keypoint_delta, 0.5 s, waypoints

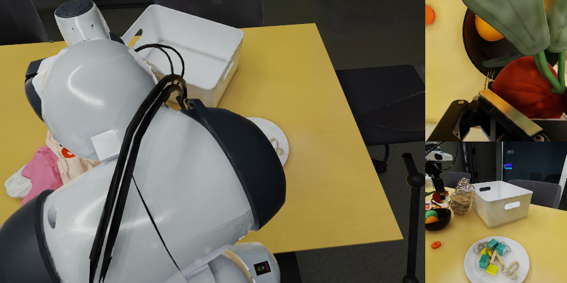R -253 663 447, -1 100 0, -96 0 28, 72. Camera 820, 0 88 47, 100 0 0

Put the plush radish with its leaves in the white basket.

R561381600454502520535499505
